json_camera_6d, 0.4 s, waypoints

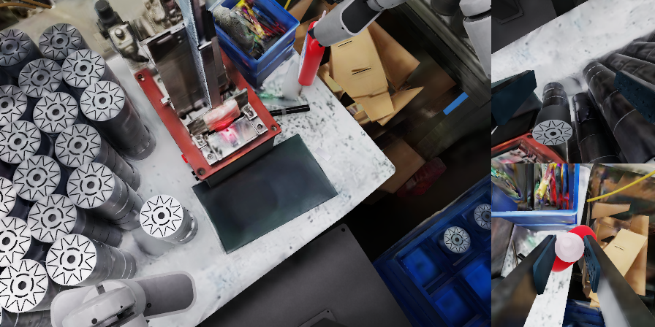R 151 -276 808, -33 -5 94, 70 -68 21, 27. L -163 208 635, -13 27 95, -98 13 -17, 88. Camera 863, 0 -30 -96
{"right": {"position": [0.151, -0.276, 0.808], "rotation": [-0.635, -0.728, -0.260, 0.698, -0.684, 0.211], "gripper": 0.027}, "left": {"position": [-0.163, 0.208, 0.635], "rotation": [0.170, 0.955, -0.244, -0.977, 0.130, -0.170], "gripper": 0.088}}

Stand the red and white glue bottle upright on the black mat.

{"right": {"position": [0.152, -0.276, 0.797], "rotation": [-0.636, -0.728, -0.257, 0.698, -0.684, 0.211], "gripper": 0.000}, "left": {"position": [-0.163, 0.208, 0.635], "rotation": [0.170, 0.955, -0.244, -0.977, 0.130, -0.170], "gripper": 0.087}}
